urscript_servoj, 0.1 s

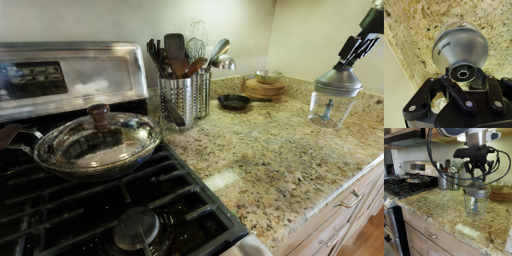R joints -16 -3 -10 -134 16 149 -38, 528 -233 208, 34 0 -94, 0 100 0, 56. Camera 202 511 317, 78 -42 -46, -48 -88 -1
servoj([-0.2802, -0.0542, -0.1669, -2.3312, 0.2748, 2.5924, -0.6704])
rq_move(91)

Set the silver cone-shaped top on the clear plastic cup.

servoj([-0.2765, -0.0559, -0.1692, -2.3387, 0.2751, 2.5986, -0.6693])
rq_move(209)
